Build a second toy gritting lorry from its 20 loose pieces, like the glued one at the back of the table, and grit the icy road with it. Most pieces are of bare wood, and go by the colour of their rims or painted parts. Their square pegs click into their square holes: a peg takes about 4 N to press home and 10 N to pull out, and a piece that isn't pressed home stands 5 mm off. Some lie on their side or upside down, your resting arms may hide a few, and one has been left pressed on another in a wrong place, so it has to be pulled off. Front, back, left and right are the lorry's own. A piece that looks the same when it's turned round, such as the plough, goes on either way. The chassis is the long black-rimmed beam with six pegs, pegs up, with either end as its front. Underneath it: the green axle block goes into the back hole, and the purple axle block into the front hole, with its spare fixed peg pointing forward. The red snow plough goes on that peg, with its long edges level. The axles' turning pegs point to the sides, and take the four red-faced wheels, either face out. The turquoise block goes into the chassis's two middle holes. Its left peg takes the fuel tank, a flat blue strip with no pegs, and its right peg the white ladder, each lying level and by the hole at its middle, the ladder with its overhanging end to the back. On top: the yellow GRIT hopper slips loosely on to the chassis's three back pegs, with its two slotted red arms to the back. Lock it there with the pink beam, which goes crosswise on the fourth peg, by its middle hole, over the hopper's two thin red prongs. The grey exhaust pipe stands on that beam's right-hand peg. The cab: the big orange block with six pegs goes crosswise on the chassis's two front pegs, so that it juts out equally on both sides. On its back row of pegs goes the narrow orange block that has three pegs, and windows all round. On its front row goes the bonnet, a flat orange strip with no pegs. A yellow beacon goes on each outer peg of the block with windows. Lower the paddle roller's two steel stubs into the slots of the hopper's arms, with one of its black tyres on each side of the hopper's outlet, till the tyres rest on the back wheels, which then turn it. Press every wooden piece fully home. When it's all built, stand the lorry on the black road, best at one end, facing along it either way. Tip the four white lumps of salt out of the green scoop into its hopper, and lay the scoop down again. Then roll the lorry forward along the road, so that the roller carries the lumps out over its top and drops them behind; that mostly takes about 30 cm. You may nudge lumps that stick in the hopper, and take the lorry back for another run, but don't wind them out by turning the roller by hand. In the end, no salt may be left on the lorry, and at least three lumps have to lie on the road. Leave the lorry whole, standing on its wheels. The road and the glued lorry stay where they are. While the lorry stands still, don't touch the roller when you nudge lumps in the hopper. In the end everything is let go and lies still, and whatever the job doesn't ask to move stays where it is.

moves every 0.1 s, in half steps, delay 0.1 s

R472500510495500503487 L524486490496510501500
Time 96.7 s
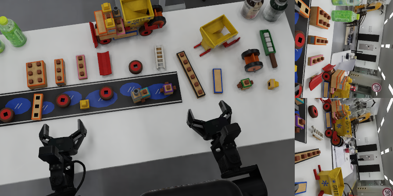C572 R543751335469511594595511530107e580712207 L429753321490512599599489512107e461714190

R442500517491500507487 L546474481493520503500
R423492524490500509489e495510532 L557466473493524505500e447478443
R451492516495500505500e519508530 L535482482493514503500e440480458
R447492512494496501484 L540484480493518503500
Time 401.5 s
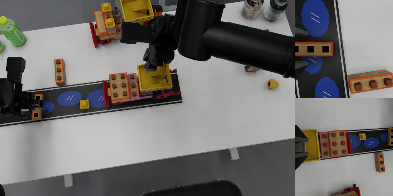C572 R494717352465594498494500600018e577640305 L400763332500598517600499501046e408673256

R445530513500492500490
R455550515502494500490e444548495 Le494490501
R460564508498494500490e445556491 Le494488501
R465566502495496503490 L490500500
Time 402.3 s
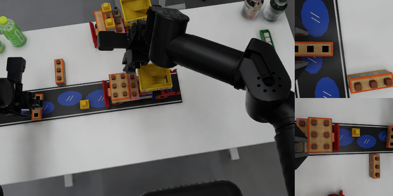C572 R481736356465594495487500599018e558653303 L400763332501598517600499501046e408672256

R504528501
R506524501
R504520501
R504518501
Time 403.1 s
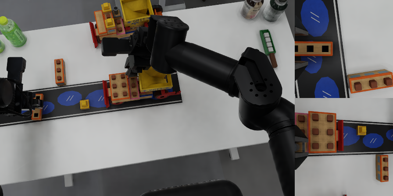C572 R483744356466594495487500599018e557659301 L400763332500598517600499501046e408672256

R498504500
hold
hold
hold
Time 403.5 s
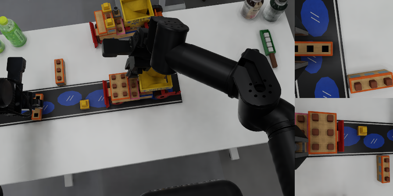C572 R483744356466594495487500599018e557660301 L400763332500598517600499501046e408672256

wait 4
R498502498502498500490
R497502495502498502490
R499506496
R502510498
R502508500
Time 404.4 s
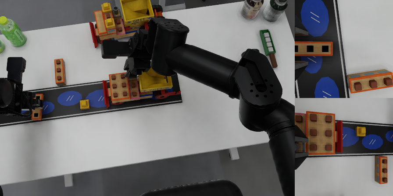C572 R482745355464593496486499599018e557661301 L400763332500598517600499501046e408672256

R500506500
R500506500
R500506498
R500504500
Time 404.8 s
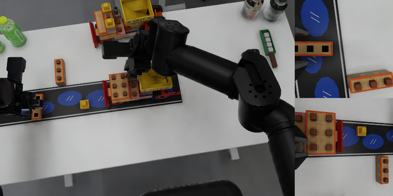C572 R482746355464593496486499599018e557661301 L400763332500598517600499501046e408672256

R500504500
R500506500
R502506498
R502506498
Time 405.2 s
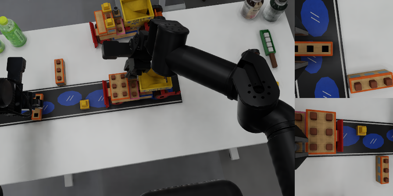C572 R482747355464593496486499599018e556662301 L400763332500598517600499501046e408672256

R502508498
R502508500e501514496
R500504498e501512496
hold
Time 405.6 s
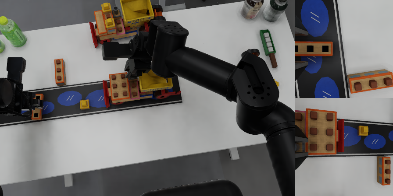C572 R482748355465593496486499599018e556663300 L400763332500598517600499501046e408672256

hold
hold
hold
hold
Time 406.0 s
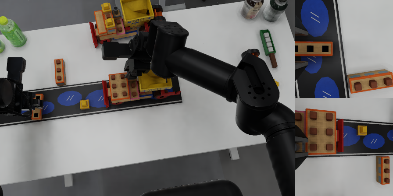C572 R482747355464593496486499599018e556663300 L400763332500598517600499501046e408672256

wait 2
R500506500
R500512500
R500516498
R503518496
R505518495
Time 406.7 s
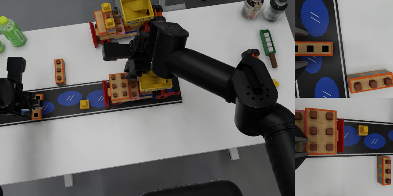C572 R482749355464593496486499599018e556664300 L400763332500598517600499501046e408672256

R505518493
R505516495
R505516495
R505510497
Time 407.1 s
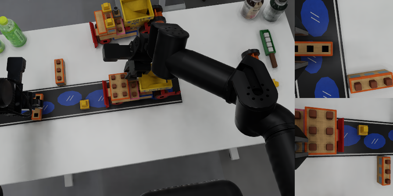C572 R482749356464593496486498599018e556664300 L400763332500598517600499501046e408672256

R502504498
R502498498
R502494498
R500496498
